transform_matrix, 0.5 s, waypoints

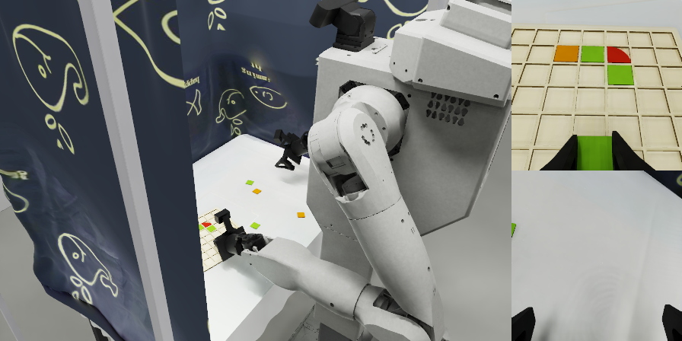R 440 -258 93, 77 -2 -63, 30 -86 40, 89. L 380 184 27, 83 -22 -51, -24 -97 2, 24. Camera -275 892 949, 48 -67 -56, -81 -59 0
right matrix: 0.555 0.304 0.774 0.440 0.502 -0.864 -0.020 -0.258 0.663 0.400 -0.633 0.093; gripper: 0.089
left matrix: 0.496 -0.240 0.834 0.380 -0.101 -0.971 -0.219 0.184 0.862 0.024 -0.506 0.027; gripper: 0.024

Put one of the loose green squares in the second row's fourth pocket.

right matrix: 0.555 0.304 0.774 0.441 0.502 -0.864 -0.020 -0.256 0.663 0.400 -0.633 0.093
left matrix: 0.500 -0.242 0.832 0.375 -0.100 -0.970 -0.222 0.189 0.860 0.027 -0.509 0.022; gripper: 0.022
